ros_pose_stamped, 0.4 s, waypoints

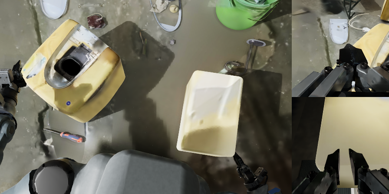R 200 -347 240, 75 65 6, 4 4 -100, 15. L 337 568 433, 88 24 -42, 26 -97 0, 0. Camera 104 17 1443, 20 5 -98, 23 -97 0
right_pose: {position: {x: 0.2004, y: -0.3471, z: 0.2402}, orientation: {x: -0.623, y: 0.286, z: -0.301, w: 0.663}}
right_gripper: {position: 0.0153}
left_pose: {position: {x: 0.3368, y: 0.5684, z: 0.4334}, orientation: {x: -0.834, y: -0.112, z: -0.535, w: 0.070}}
left_gripper: {position: 0.0000}

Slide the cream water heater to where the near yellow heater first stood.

right_pose: {position: {x: 0.1799, y: -0.3153, z: 0.2407}, orientation: {x: -0.604, y: 0.293, z: -0.311, w: 0.672}}
right_gripper: {position: 0.0150}
left_pose: {position: {x: 0.3366, y: 0.5683, z: 0.4333}, orientation: {x: -0.836, y: -0.116, z: -0.532, w: 0.070}}
